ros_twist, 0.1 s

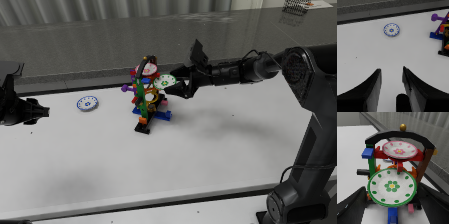R 376 -77 175, 35 86 -37, 94 -35 8, 69. L 240 263 226, 70 -5 -71, -13 -99 -6, 32. Camera -172 -31 582, 72 -4 -70, -9 -99 -4

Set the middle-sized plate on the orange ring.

right_twist: {linear: {x: 0.008, y: -0.003, z: -0.004}, angular: {x: 0.00, y: 0.00, z: 0.00}}
right_gripper: {position: 0.062}
left_twist: {linear: {x: 0.000, y: 0.000, z: 0.000}, angular: {x: 0.00, y: 0.00, z: 0.00}}
left_gripper: {position: 0.033}
